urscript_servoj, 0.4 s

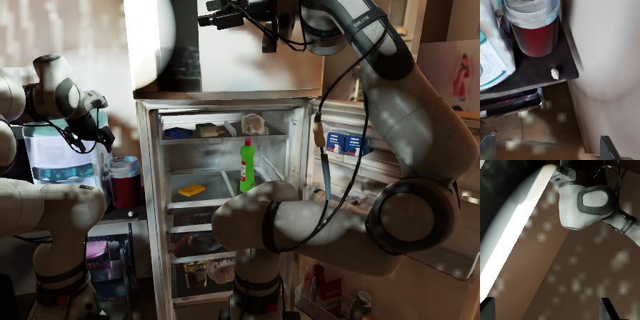R joints 53 -87 -16 -135 30 119 114, 139 -114 922, 16 98 -11, -88 9 -47, 89. L joints 7 -64 4 -163 -2 128 10, 352 303 518, 50 -1 -87, 0 -100 2, 89. Camera -643 -238 812, 95 4 -30, 5 -100 0
servoj([0.9175, -1.5146, -0.2780, -2.3568, 0.5311, 2.0822, 1.9923]) # right
rq_move(0) # right
servoj([0.1293, -1.1128, 0.0728, -2.8414, -0.0380, 2.2327, 0.1722]) # left
rq_move(1) # left

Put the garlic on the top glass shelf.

servoj([0.1264, -0.9398, 0.0623, -2.8198, -0.0397, 2.3241, 0.1568]) # left
rq_move(83) # left
